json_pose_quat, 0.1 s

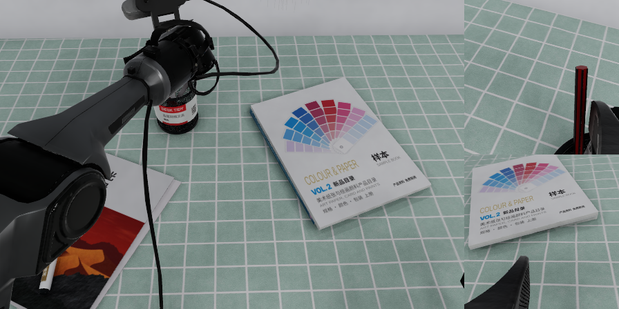R 161 -290 133, 92 11 -37, 8 -99 -10, 100. L 587 137 138, 77 26 -58, 32 -95 1, 14. Camera 17 39 569, 61 -2 -79, -4 -100 0
{"right": {"position": [0.161, -0.290, 0.133], "rotation": [0.065, -0.828, -0.003, -0.557], "gripper": 0.100}, "left": {"position": [0.587, 0.137, 0.138], "rotation": [0.071, -0.877, -0.147, -0.451], "gripper": 0.014}}

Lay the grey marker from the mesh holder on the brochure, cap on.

{"left": {"position": [0.587, 0.139, 0.160], "rotation": [0.075, -0.880, -0.147, -0.445], "gripper": 0.000}}
